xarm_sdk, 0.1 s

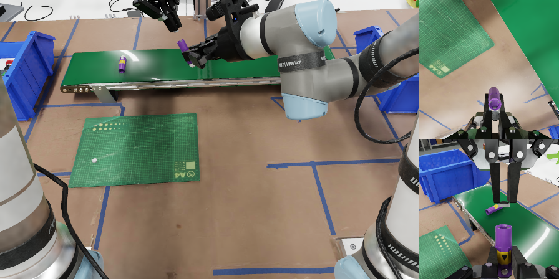R 494 37 202, 49 71 -50, 82 -57 0, 18. L 515 68 262, -29 -41 -86, 82 -57 0, 10. Camera -131 18 631, 65 -2 -76, -5 -100 -1
right.set_servo_cartesian([494.0, 37.4, 202.1, 179.9, -60.0, 55.5])
right.set_gripper_position(169)
left.set_servo_cartesian([514.8, 68.2, 261.8, 179.9, 30.2, 55.2])
left.set_gripper_position(96)

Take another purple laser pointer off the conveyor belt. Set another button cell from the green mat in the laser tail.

right.set_servo_cartesian([494.0, 37.4, 202.1, 179.8, -60.1, 55.5])
right.set_gripper_position(0)
left.set_servo_cartesian([510.8, 63.2, 244.7, 179.9, 30.2, 55.2])
left.set_gripper_position(1)
